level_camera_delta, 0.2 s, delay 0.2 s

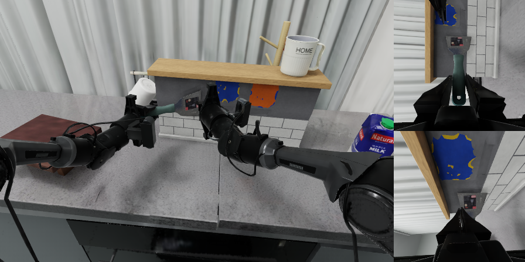R 19 300 569, -34 1 94, 0 100 -1, 0. L -129 337 567, 46 7 89, 0 100 -8, 26. Camera 503, 1 58 82, 100 -2 0

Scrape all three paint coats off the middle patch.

R496508550498500500500 L520475510504501501474
